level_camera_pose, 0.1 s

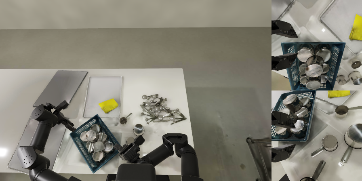R -147 1175 173, -43 88 18, 58 43 -70, 50. L -487 1177 337, 40 89 -23, 57 -44 -69, 48. Camera 1293, -2 88 48, 100 2 0
R463794293457588518558543430050 L378794334540589477557456431048

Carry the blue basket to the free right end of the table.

R462799293460589521558542430049 L380800332540589476557456431048
